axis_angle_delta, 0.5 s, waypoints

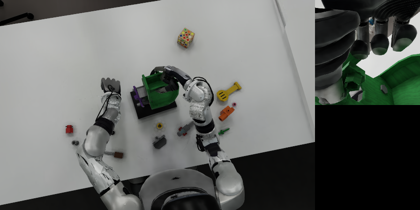R 368 3 217, -9 84 -54, -99 -12 -1, 49, tips -11 -70 135, -12 -132 134, 2 -77 89, 16 -82 84, 33 -86 75. L 422 180 47, 3 25 -97, 99 -17 -1, 30, tips -5 75 134, -7 118 133, 3 80 84, 18 83 80, 32 84 73. Camera 136 38 864, 24 -4 -97, -17 -99 0

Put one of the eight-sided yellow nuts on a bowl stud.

right position: 0.0 0.0 0.0; gripper: 3.5; thumb: 0.0 0.1 0.0; index: 0.0 0.1 0.0; ring: 0.0 0.0 0.0
left position: 0.2 0.7 -3.4; rotation: 0.49 -0.84 -0.25 0.3; gripper: 3.5; thumb: 0.0 0.0 0.0; index: 0.0 0.0 0.0
